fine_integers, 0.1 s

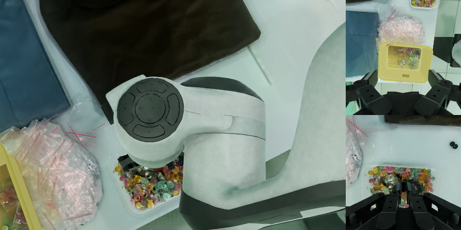R 257 35 95, 3 1 -100, 3 -100 -1, 9. L 324 308 313, -1 -1 -100, -100 -2 1, 85. Camera 138 66 854, 21 -12 -97, -48 -88 0
25749,3471,9546,-31334,-414,-434,896,32369,30795,31265,22308,-21904,-78,8494

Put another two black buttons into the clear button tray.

25253,5940,6444,-31408,273,-19,0,32372,30796,31268,22309,-21905,-76,8492
